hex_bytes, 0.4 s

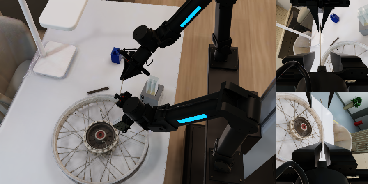R -58 917 634, -64 47 -61, -65 -76 10, 2. L -48 900 535, -44 49 75, 66 74 -10, 34. Camera 1218, 0 85 53, 100 0 0

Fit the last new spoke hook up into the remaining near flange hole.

800800800800800800FFF7F38049C07F57DA82398D
